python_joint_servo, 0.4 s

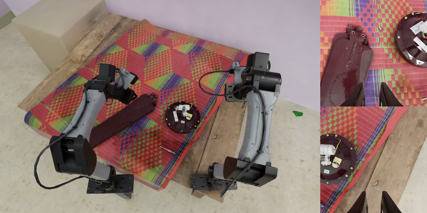R joints -14 78 100 -86 -7 -11, 273 -285 318, 46 1 -89, -1 -100 -2, 17. L joints -7 85 76 -51 25 21, 350 125 224, 40 -48 -78, -61 -78 17, 18. Camera -149 -10 923, 53 1 -85, -1 -100 -2
right.servo_j([-0.244, 1.364, 1.745, -1.495, -0.125, -0.199])
right.gripper.move(0.017)
left.servo_j([-0.117, 1.480, 1.325, -0.889, 0.444, 0.368])
left.gripper.move(0.018)

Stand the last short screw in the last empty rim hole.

right.gripper.move(0.016)
left.servo_j([0.001, 1.362, 1.444, -1.083, 0.308, 0.290])
left.gripper.move(0.017)
